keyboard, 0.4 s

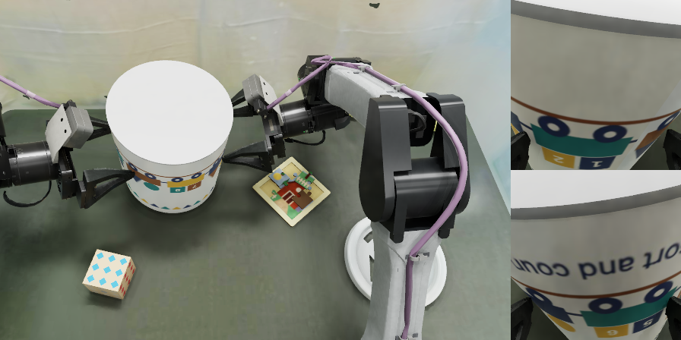R 9 568 404, -96 24 -16, -16 2 99, 90. L -161 555 351, 87 29 41, 43 -2 -90, 90. Camera 713, 8 86 51, 100 -10 0

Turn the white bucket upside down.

R> d16 f6 w4 e2 l1 x1 L> a15 f6 s3 k1 q3 j1 x1
